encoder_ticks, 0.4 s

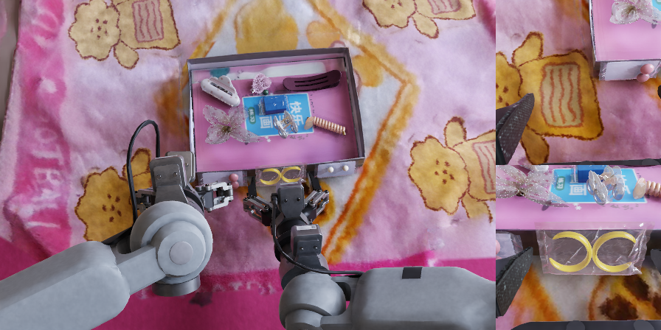R joints -25 69 -72 89 67 17 68, 452 36 26, 83 11 -54, 13 -99 -1, 100. L joints 41 -38 29 -122 -98 17 -72, 400 195 107, 48 6 -88, 12 -99 0, 100. Camera 99 85 1055, 34 1 -94, 3 -100 0
1761,2832,1223,3059,2805,2239,2818,100,2511,1621,2383,664,932,2241,1229,100

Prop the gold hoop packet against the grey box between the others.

1779,2807,1238,3147,2865,2176,2855,100,2510,1622,2384,664,931,2240,1229,100
